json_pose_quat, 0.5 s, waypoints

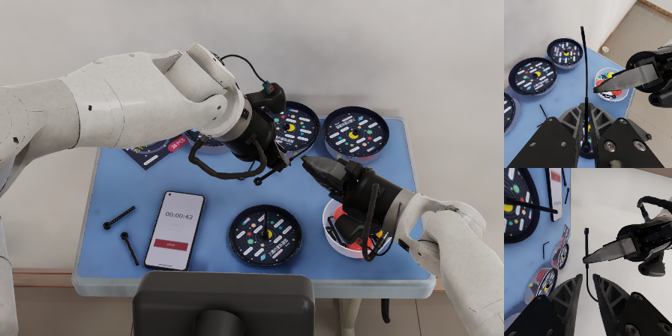R 531 -91 142, 56 83 -5, -17 17 97, 19. L 528 -44 142, 17 -53 -83, -83 -54 17, 4. Camera -142 -31 976, 62 3 -79, 5 -100 0
{"right": {"position": [0.531, -0.091, 0.142], "rotation": [0.279, 0.129, 0.713, 0.630], "gripper": 0.019}, "left": {"position": [0.528, -0.044, 0.142], "rotation": [0.205, 0.851, -0.436, 0.208], "gripper": 0.004}}

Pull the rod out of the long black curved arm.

{"right": {"position": [0.543, -0.077, 0.140], "rotation": [0.274, 0.134, 0.712, 0.633], "gripper": 0.020}, "left": {"rotation": [0.204, 0.851, -0.437, 0.207], "gripper": 0.000}}
